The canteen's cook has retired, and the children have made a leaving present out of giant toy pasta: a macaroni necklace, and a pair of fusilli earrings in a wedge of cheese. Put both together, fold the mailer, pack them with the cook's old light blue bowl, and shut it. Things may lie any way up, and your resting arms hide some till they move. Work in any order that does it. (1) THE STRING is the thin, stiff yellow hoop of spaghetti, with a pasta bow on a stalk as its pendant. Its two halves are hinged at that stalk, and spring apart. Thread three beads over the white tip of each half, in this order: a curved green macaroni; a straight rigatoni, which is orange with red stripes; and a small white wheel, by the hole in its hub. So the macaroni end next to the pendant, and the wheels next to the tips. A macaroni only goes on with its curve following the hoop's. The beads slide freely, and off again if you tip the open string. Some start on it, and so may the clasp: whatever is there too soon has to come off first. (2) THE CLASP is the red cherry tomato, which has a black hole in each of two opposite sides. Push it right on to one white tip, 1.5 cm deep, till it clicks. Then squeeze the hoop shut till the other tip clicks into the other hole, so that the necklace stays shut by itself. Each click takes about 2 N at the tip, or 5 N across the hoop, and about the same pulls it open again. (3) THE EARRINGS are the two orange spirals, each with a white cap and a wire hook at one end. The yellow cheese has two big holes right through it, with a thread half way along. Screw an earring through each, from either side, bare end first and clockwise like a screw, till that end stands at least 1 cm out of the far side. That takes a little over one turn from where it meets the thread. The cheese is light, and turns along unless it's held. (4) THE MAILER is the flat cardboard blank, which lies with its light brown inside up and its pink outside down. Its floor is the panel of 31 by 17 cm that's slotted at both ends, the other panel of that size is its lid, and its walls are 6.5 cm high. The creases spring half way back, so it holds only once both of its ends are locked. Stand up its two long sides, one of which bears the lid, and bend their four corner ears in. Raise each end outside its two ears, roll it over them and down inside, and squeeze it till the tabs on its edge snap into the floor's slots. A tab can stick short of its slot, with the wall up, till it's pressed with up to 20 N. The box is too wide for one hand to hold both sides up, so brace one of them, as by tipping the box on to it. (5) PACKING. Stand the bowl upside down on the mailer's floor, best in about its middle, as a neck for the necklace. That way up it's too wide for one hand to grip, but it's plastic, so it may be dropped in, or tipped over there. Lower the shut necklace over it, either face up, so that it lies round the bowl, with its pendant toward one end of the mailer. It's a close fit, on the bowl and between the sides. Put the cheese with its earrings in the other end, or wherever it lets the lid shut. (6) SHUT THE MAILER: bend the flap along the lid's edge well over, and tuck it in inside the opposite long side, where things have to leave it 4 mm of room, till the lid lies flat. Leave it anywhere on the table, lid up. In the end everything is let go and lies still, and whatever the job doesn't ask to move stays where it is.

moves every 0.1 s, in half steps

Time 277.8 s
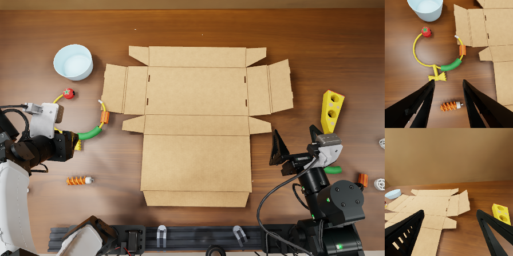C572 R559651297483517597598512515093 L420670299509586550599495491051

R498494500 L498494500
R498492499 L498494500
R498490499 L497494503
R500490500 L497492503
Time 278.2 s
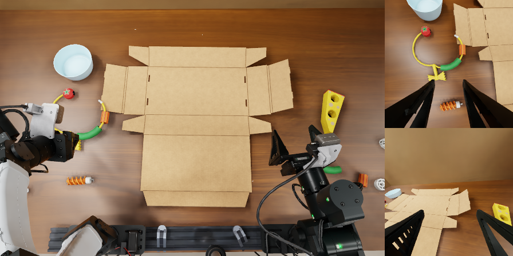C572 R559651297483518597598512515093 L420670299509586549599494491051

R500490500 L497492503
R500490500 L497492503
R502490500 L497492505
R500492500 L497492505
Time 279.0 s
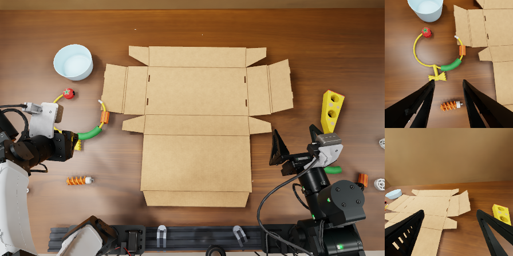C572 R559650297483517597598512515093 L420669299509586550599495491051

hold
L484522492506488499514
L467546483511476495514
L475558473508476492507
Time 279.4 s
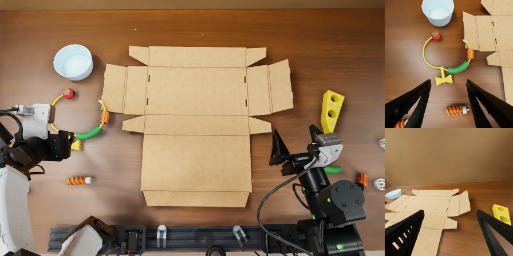C572 R559650297483517597598512515093 L414671299502583556600498499064

L488576466504474483513
L485578473508474484512
L489580472505476480506
L507582480496484476500
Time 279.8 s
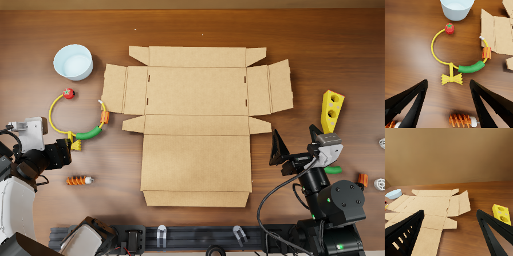C572 R559650297483517597598512515093 L408679297495579561599496513076

L520574491493494479500
L524566498491498482500
L525562494491498482500
L525556494492500483500
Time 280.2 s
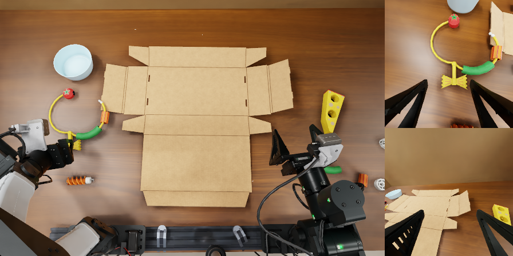C572 R559650297483517597598512515093 L406686298496580560598492517076

L529550493492502485500
L531546492493502487500
L529544493493502487500
L529544493491502488500
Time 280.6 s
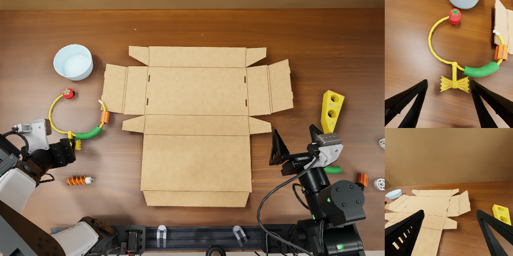C572 R559650297483517597598512515093 L407689299498581559598490517076

L529544493491502488500
L527536491493502489500
L524530488494502491500
L522526488494502493500
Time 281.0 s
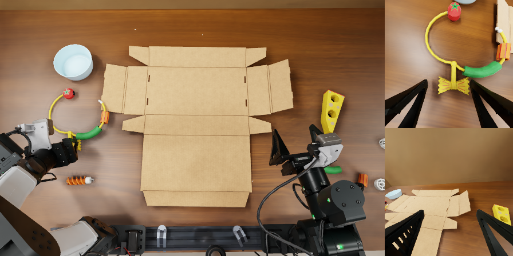C572 R559650297483517597598512515093 L407691300500581558598488518076

L522526488494502493500
L524526488494502493500
L524526488494502491500
L519522487494502493500
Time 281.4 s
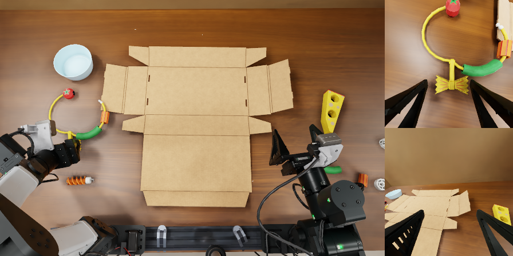C572 R559650297483517597598512515093 L408693299501582557598487517076

L513514493
L509506496
L504502499
hold
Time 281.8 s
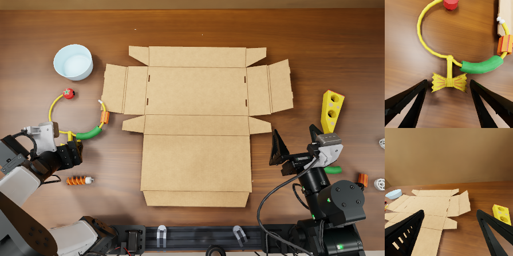C572 R559650297483517597598512515093 L410694298502583556597486517076

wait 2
L502504501501500498492
L502506501501502498492
L504506501501502498478
L504504499501502498482
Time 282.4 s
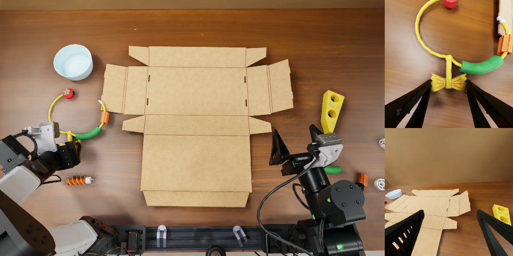C572 R559650297483517597598512515093 L410695298503583556597485517061

L502500500500502500490
L502500500500502500491
L502500500500502500491
L502470500499500504490
L500440500499500511490
L493412506500500518490
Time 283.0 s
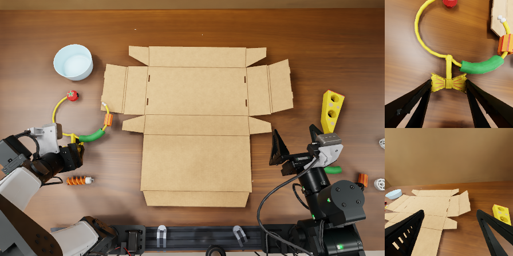C572 R559650297483517597598512515093 L414693296506585553597484516061

L474392519505498528490
L466414523508496525490
L468444520507494519490
L476470512503494512490
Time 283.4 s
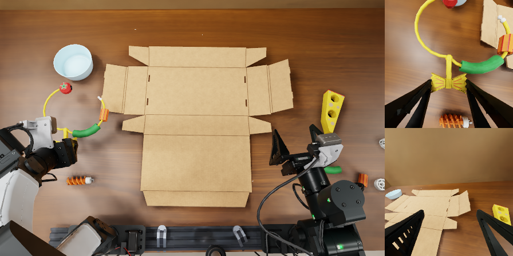C572 R559650297483517597598512515093 L412684297499584554598491515061

L482474511504496509490
L480474511504496509490
L482472513506496509490
L484474512506498507490
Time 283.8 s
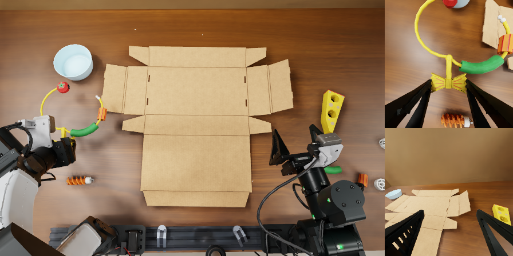C572 R559650297483517597598512515093 L411682298497584554598493516061

L490482509
L495492503
hold
hold
R489506505492496494493 L524482496500510500490
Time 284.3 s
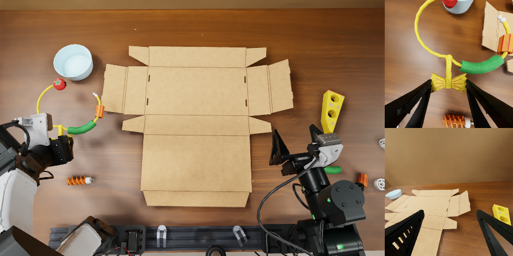C572 R559650297482517597598512516092 L411681298496584555598494516061

R476510512483494488493 L548464494500518500490
R471514515478492485500 L560452500504524501490
R469516518477494481500 L565454503507530502490
R470516520476494479500 L574464500506534501490
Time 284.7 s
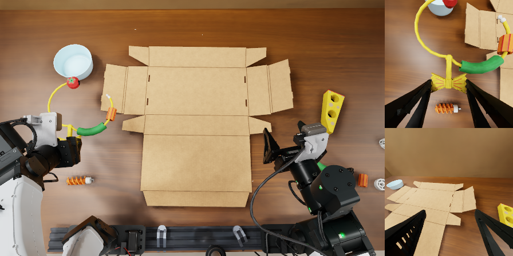C572 R552652300478531592597507521087 L421674296502584554600494506061

R475512516479496482500 L566476500506532499490
R478512518479496482494 L570480501508532498490
R471516517474494480494 L580486499505536497490
R475518514477494483500 L571490497505532497490
